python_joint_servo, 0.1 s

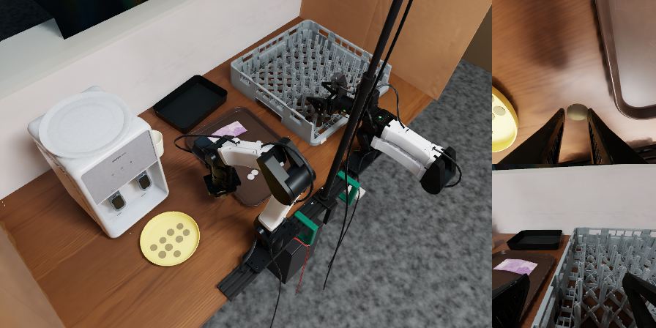R joints -1 1 1 -5 -8 1, 242 -233 188, 99 11 -8, 11 -99 -2, 93. L joints 0 79 45 -53 2 24, 220 249 75, 7 -2 -100, -39 -92 -1, 23. Camera -302 672 1134, 42 -42 -80, -70 -71 1
right.servo_j([-0.014, 0.017, 0.016, -0.081, -0.138, 0.018])
right.gripper.move(0.093)
left.servo_j([0.001, 1.371, 0.778, -0.928, 0.039, 0.418])
left.gripper.move(0.023)

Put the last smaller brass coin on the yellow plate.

left.servo_j([0.149, 1.387, 0.751, -0.933, 0.062, 0.705])
left.gripper.move(0.018)
